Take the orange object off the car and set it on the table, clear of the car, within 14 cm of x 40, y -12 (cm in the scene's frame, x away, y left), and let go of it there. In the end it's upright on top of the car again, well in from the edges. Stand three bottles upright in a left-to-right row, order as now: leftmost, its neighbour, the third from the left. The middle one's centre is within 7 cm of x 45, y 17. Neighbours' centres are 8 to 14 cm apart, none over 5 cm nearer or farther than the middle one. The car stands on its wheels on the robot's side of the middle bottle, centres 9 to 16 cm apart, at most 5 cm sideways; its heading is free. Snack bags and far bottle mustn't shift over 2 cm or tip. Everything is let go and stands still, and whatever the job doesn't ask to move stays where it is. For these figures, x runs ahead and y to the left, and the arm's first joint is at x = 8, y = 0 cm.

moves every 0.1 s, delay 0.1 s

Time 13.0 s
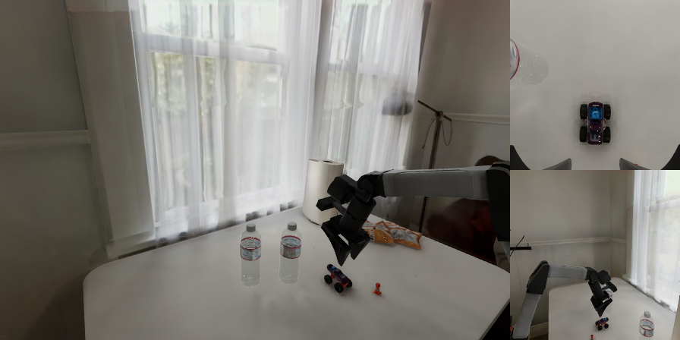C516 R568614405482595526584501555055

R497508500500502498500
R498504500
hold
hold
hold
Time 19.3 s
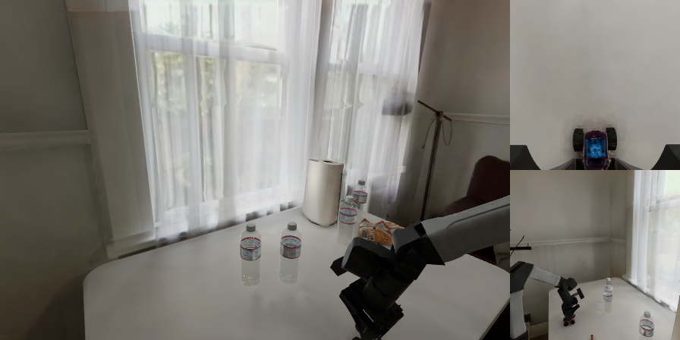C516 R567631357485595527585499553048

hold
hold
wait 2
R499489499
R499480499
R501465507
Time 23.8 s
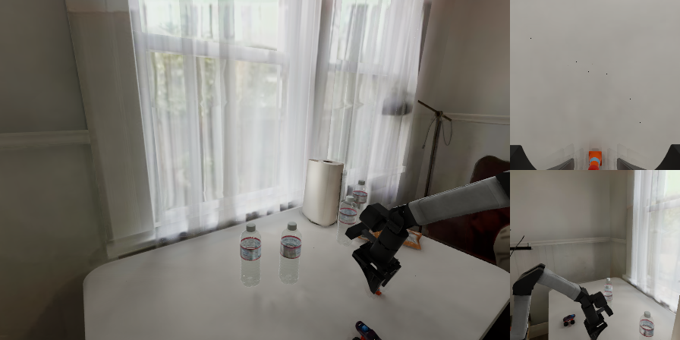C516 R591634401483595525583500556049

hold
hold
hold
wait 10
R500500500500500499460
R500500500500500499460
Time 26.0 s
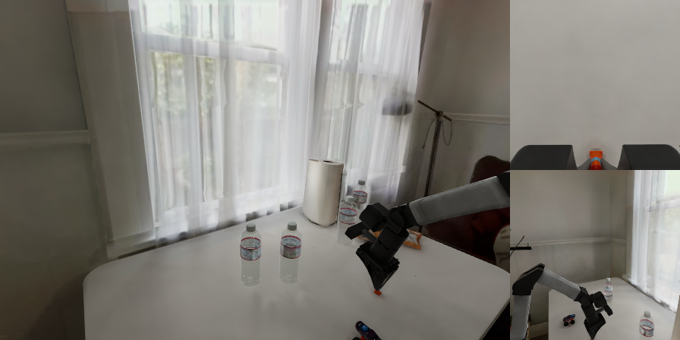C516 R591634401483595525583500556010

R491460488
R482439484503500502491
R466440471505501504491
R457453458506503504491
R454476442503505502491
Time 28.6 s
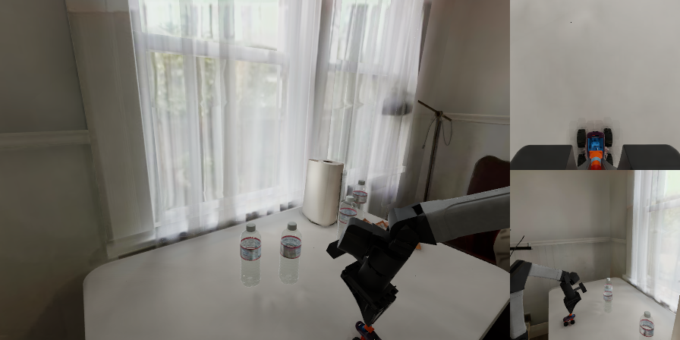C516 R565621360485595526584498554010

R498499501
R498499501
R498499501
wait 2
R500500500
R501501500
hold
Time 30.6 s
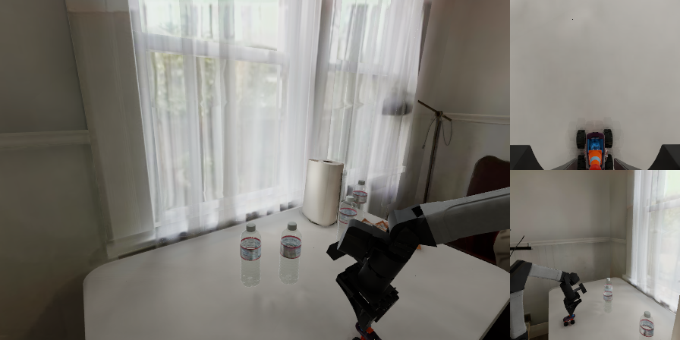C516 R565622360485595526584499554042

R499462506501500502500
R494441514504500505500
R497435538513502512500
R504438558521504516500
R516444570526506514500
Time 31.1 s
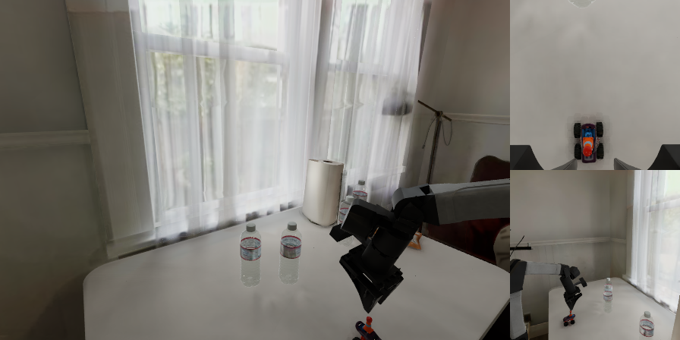C516 R567609364484594530586498552042

R521447573527506511500
R524452573527505509500
R527456573526504508500
R530464572524504506500
R533474569520503504500
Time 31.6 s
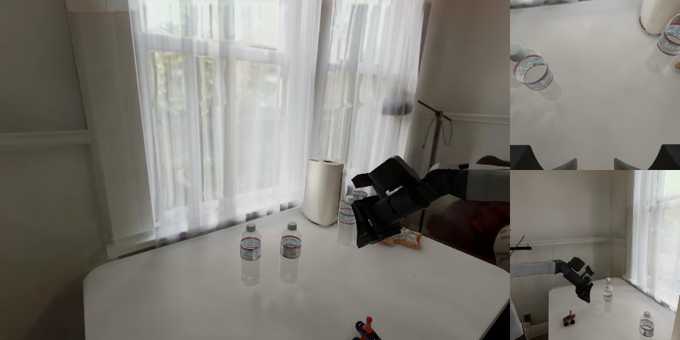C516 R574590396471571564592501540042

R532484568516502502510
R529490567514500502510
R524498568512498502511
R522507568510497501500
R520511566508497502509
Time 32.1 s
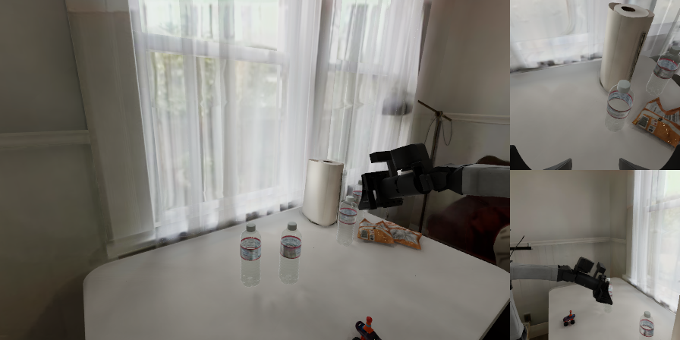C516 R588580428474547585596499530055

R518507563509497503507
R511502548507497502506
R505494536506496502500
R498488521505496502500
R496485513505496502500
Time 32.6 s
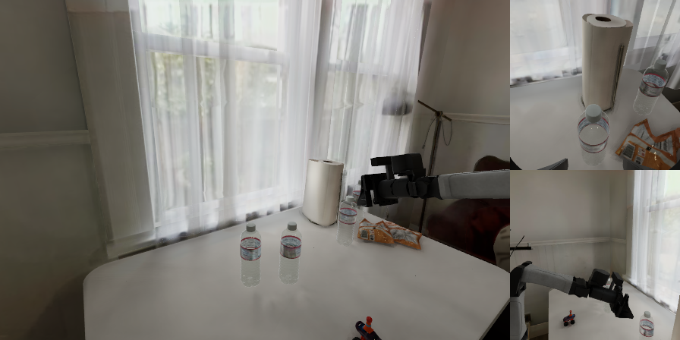C516 R596586449475539589596499528063

R496488507503497501500
R497490507502497500500
R498490507502498500500
R498490507502498500500
R499494505
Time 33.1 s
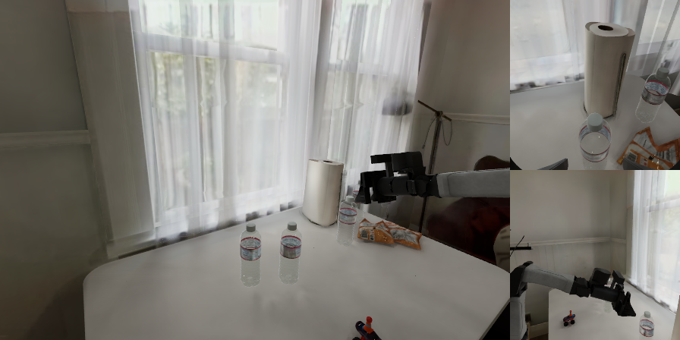C516 R595583450473536589596500530063

R500498503
hold
hold
hold
hold
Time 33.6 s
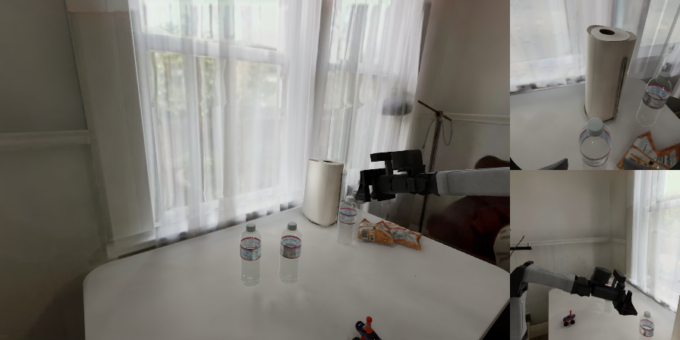C516 R595583451472536589595499531063

hold
hold
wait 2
R498503505
R496506511
R493512522500500501496
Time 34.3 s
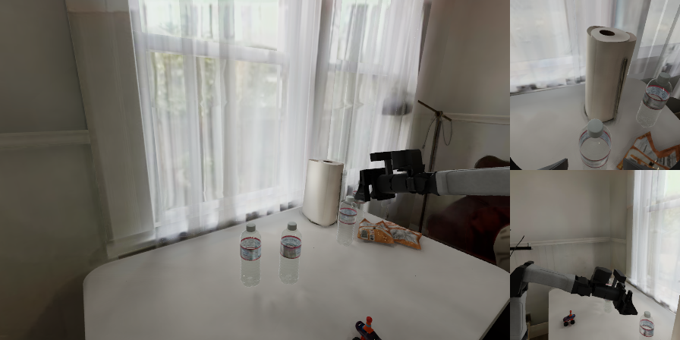C516 R594583452472536589595499531063

R490516530
R488517535501500501494
R487517536
R489512529
R491508522
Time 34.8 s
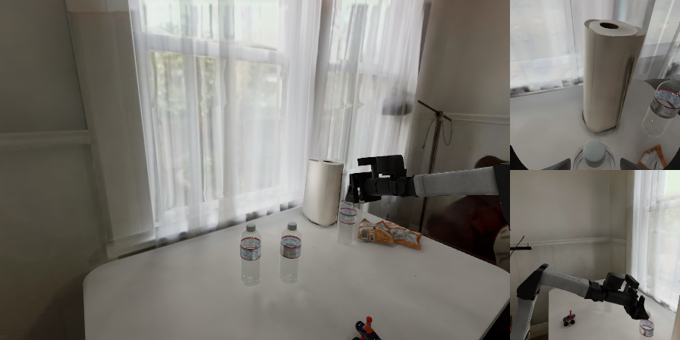C516 R591589464472536589595499531057

R495501512
R497497506
R498497502
R498498502
R498499501
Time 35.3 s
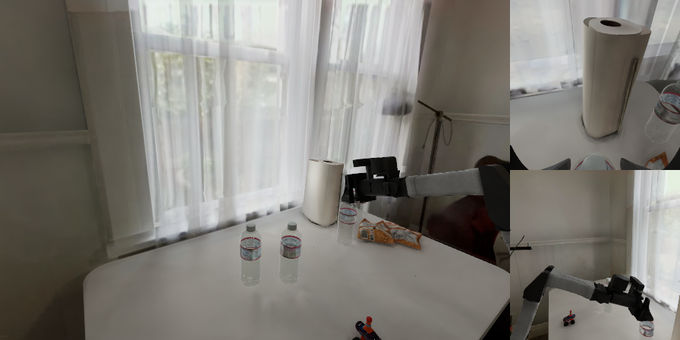C516 R589592469472536589595499531057

hold
hold
hold
hold
hold
R499501500499500500460
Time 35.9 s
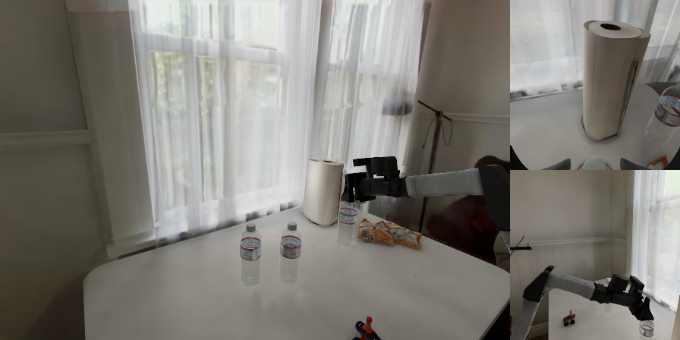C516 R589591470471535589595499531057

R499501500499500500460
R500500500500500500460
R500500499500500500476
R500500499500500500477
R500500499500500500477
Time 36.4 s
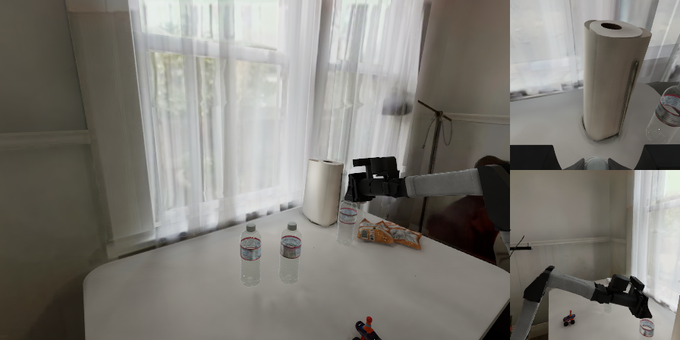C516 R589591470471535589595500531024

R501491499
R501482499
R499467492
R496452486502499500490
R490453470504495501490
R486454455507492503490
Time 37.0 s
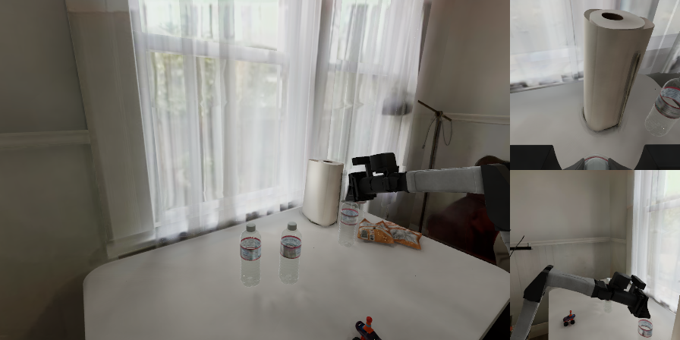C516 R589591467472543586595500531024

R481456440508489503490
R477458434509487504490
R476459435510486504490
R478460437510486504490
R480462438510487504490
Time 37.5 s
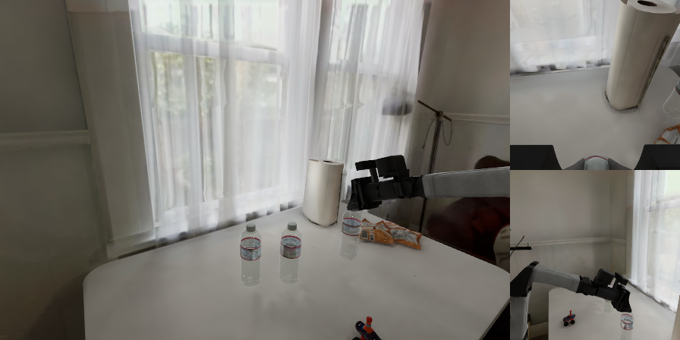C516 R583591448463546581591501541024

R481463439510487504490
R481464439510488504490
R482464439510488505490
R483467439510488505490
R485471440509489504490
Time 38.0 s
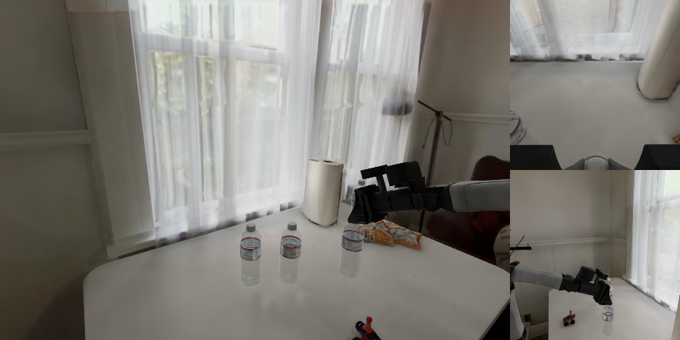C516 R574589421449545573582501557024

R486474442507489504490
R487477445507490504490
R493486463507494505490
R499496479507499505490
R503502492507502505490
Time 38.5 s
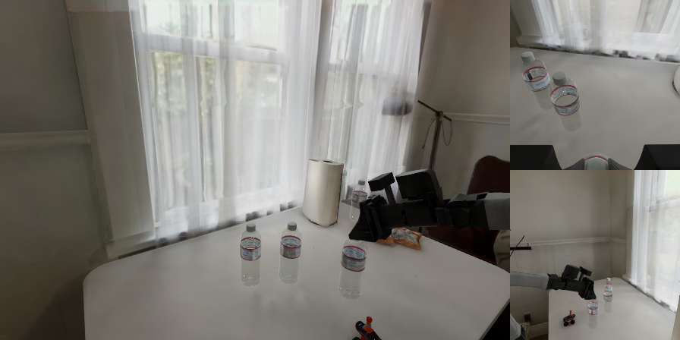C516 R566590399436544563571501570024

R505502498506503504490
R507499499505503502490
R506499498503503501490
R507498497502503500490
R506498497502502500490
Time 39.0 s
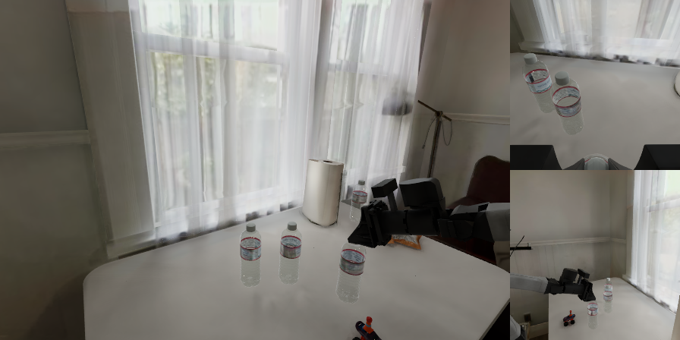C516 R565591399435539565571501570024

R506498498502502501490
R506498498502502501490
R506499498
R504499499
R502499500
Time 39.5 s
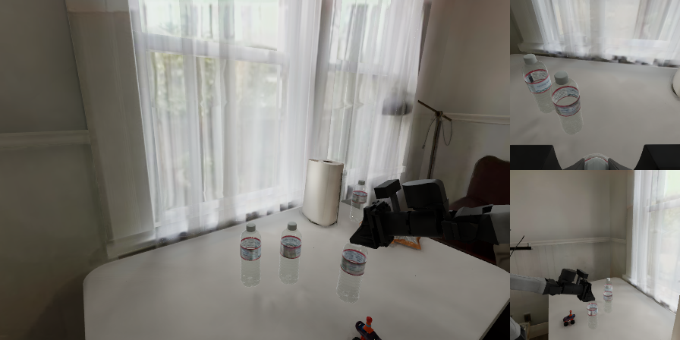C516 R566591398436538566572501569024

hold
hold
hold
R500499500501500500531
R500499500501500500531
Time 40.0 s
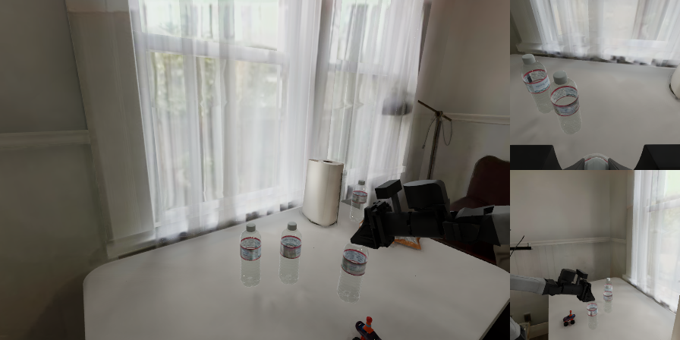C516 R567591398436538567573501569025

R500499500500500500528
R499503499499499499508
R499505499
R498504499
R499504499
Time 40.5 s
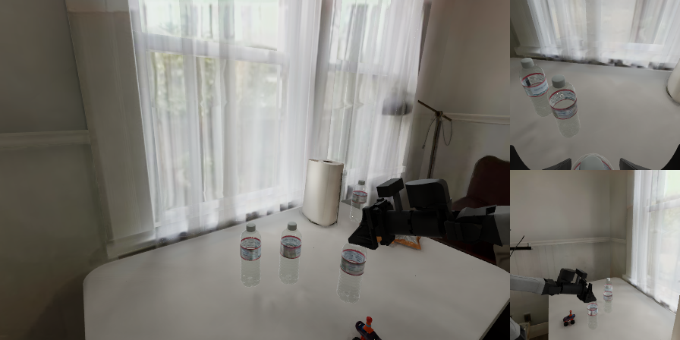C516 R567590399437536569574500568055

R499504499
R500496498
R502489497
R504469494
R505446493503499503500
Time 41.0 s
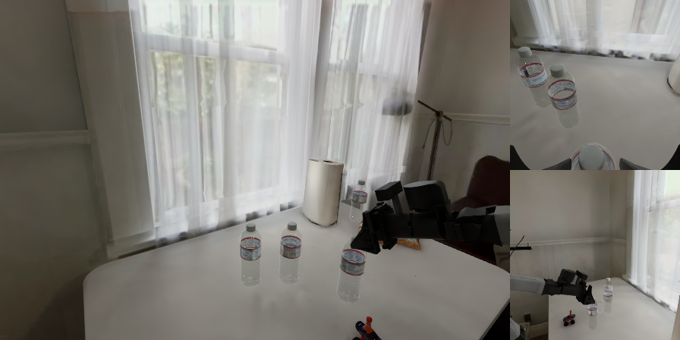C516 R569593397439543567574500568055

R490439499505498505500
R475445505504496504500
R455469512499494499505
R442491518495493494505
R437500520494493493507
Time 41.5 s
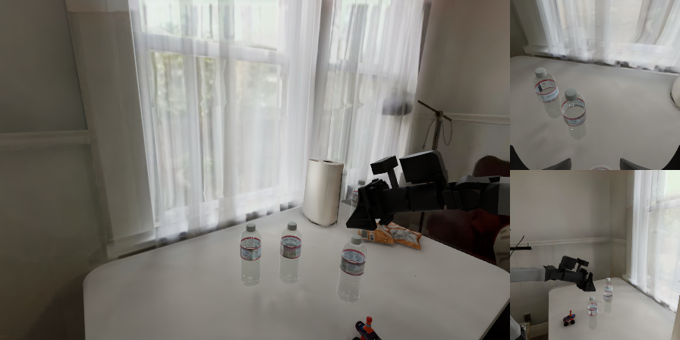C516 R561578398436544563570500571057

R438498519495494494500
R452491516498495498505
R465487512500497500500
R482488507
R489489504
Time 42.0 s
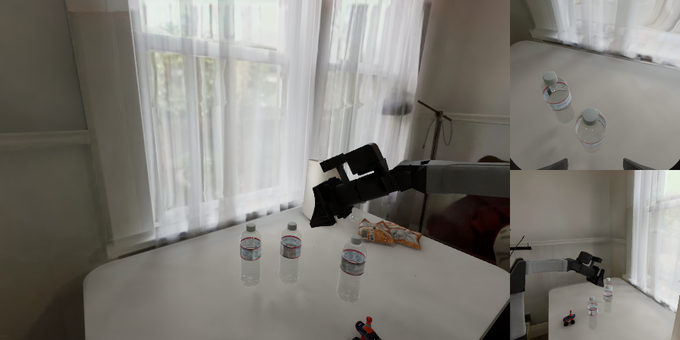C516 R542581404437555554565499576063

R494492502
R495494502
R495495502
R495494502
R496495501
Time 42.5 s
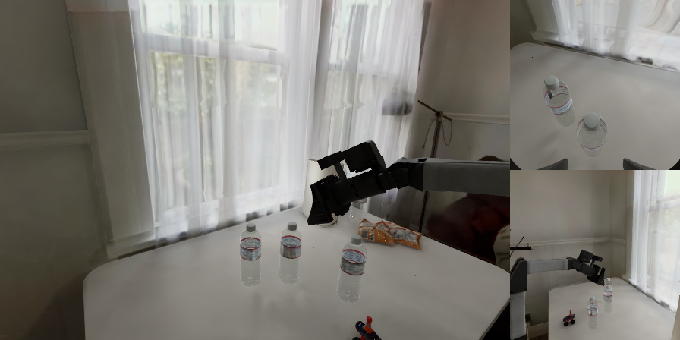C516 R541579405436555554565499576063

R497497500
hold
hold
hold
hold
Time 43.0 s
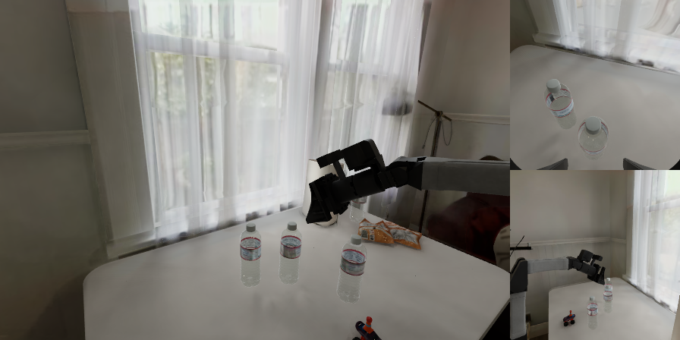C516 R540579405436554554564499577063

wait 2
R495504504
R491508507
R482516513499499500496
R475522517
R471524520500499500494
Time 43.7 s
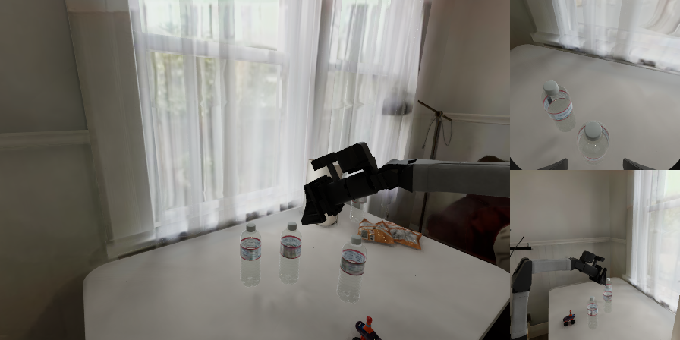C516 R537581407436554554564499577063

R471526520
R477519516
R482513512
R489504506
R493498503
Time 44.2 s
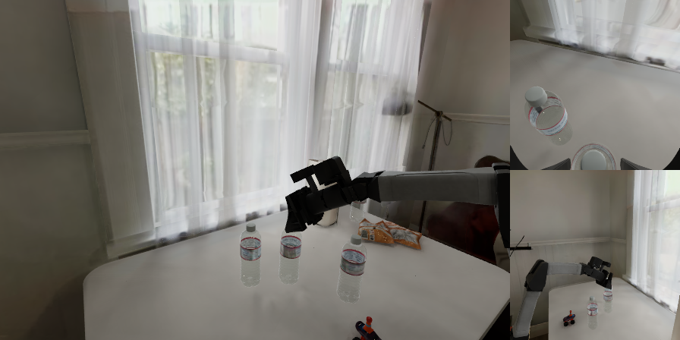C516 R527592415437556553564499577057

R497496501
R497497501
R498499500
hold
hold
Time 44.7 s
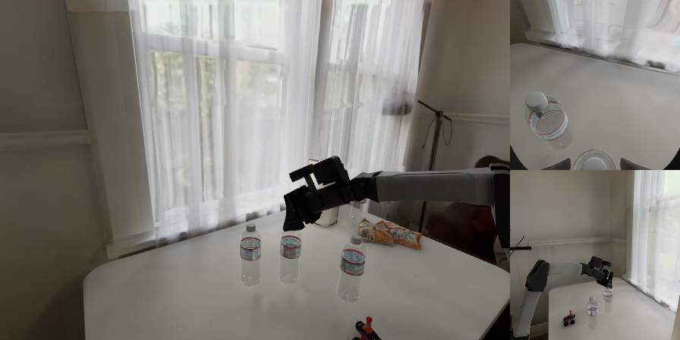C516 R526591416436554554564499577057

hold
hold
R500501499499500500460
R500501499499500500460
R500501499499500500460
R500501500500500500476
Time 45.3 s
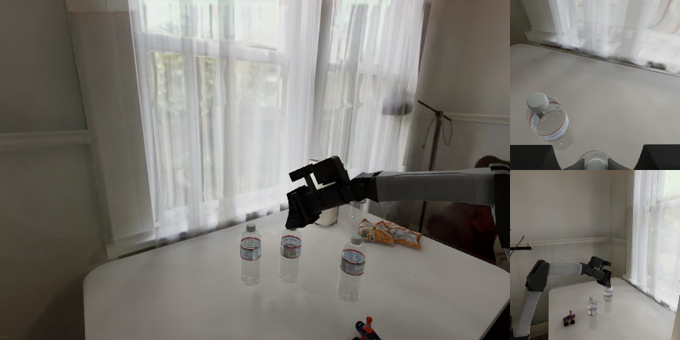C516 R525591416435554554564499577025

R501501500500500500477
R501501500500500500477
R501493500
R501486500
R503470497
R504455493
R510456480502498504490
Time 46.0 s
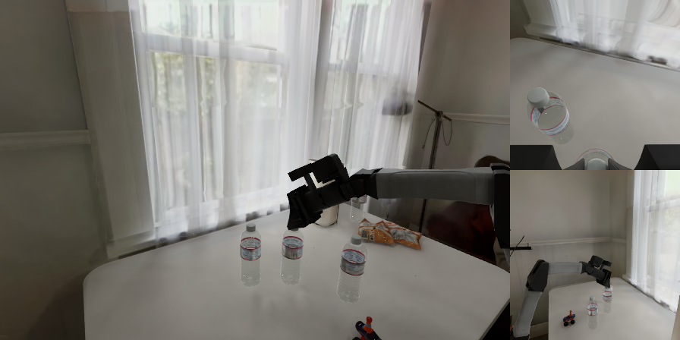C516 R527591414438560551564499577024

R515458469505496507490
R522461458505494508490
R530462449505493507490
R529464448505493508490
R529467450505494508490
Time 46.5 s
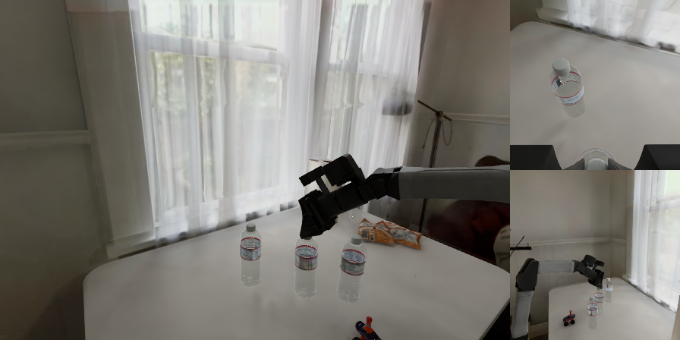C516 R535591400438563546559500581024

R527470455505495508490
R526472459505495508490
R518481474505497508490
R510490486505499508490
R504495496505500508490
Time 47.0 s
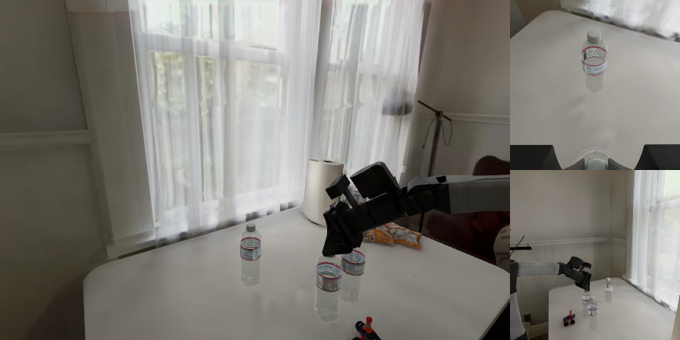C516 R544591383433562541553500585024

R504501498504501506490
R506501497502501503490
R507500497
R507500497
R507500497
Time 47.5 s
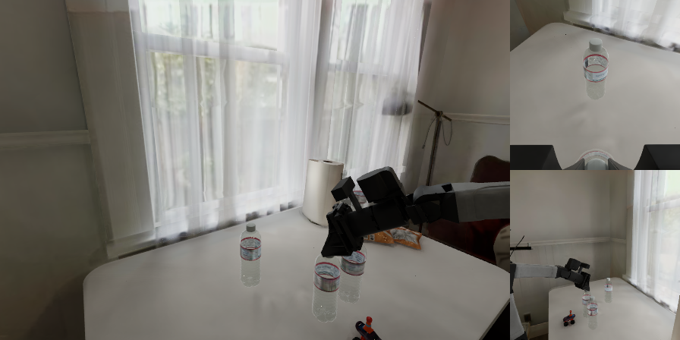C516 R543591383430557543552500585024

R507500497
R507500497
R505500498
R503500499
R502500500
hold
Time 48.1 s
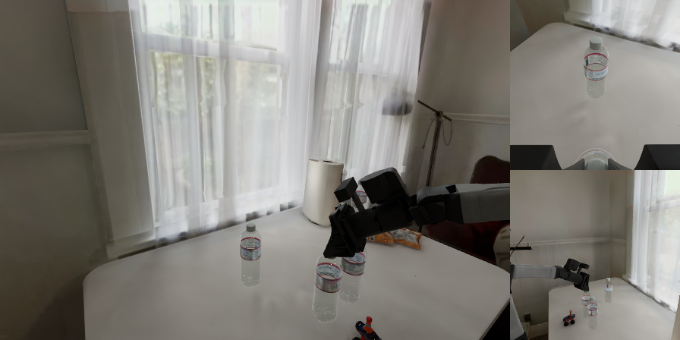C516 R544591383430556543552500585024

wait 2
R500500500500500500531
R500499500500500500531
R500500500500500500528
R500499500500500500508
hold
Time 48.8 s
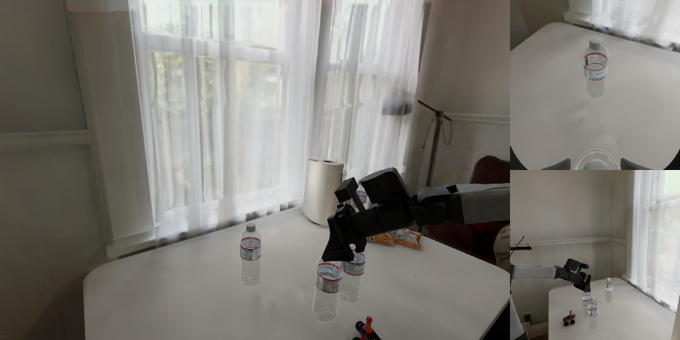C516 R544591382430556543552500585056

hold
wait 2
R503491499
R506483497
R504467498
R500450500502500504500
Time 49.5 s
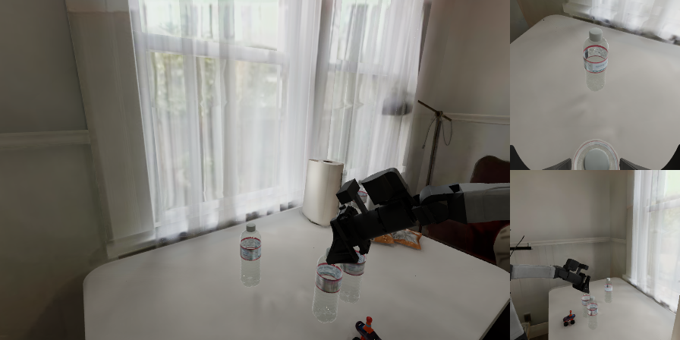C516 R547592381432561542552500585055

R477453514506500510500
R458466526508500513500
R442487536507500512506
R433508541505501508506
R433515542504501507507
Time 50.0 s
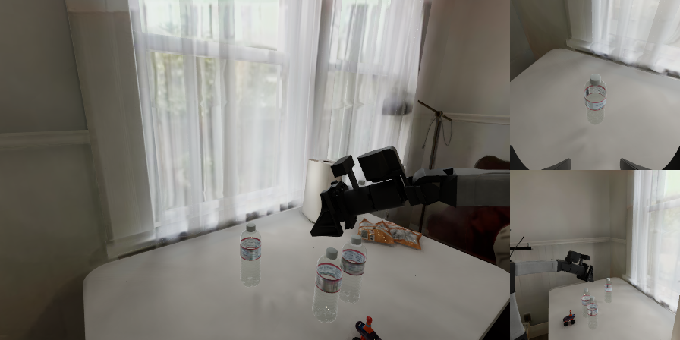C516 R534578389424546547552500585058

R435511541504501508500
R449502533504501507500
R462498525503501506500
R478497516502500504500
R487497511502501503500
